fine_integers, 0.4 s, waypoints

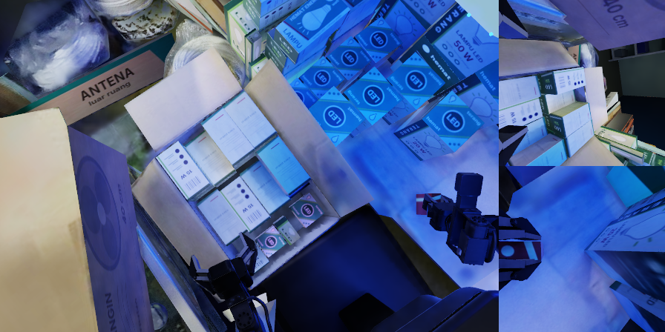R 134 -271 88, 34 -23 -91, -57 -82 0, 26. L 358 236 224, 79 -10 -60, -14 -99 -3, 107. Camera 386 133 1175, 8 -5 -100, -55 -83 0
13418,-27077,8784,28194,-8836,6033,2588,35797,23597,22445,27687,-2120,13823,10660

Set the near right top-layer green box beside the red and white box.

13157,-26172,14407,28325,-8937,6331,5236,35797,23597,22445,27687,-2120,13823,10660
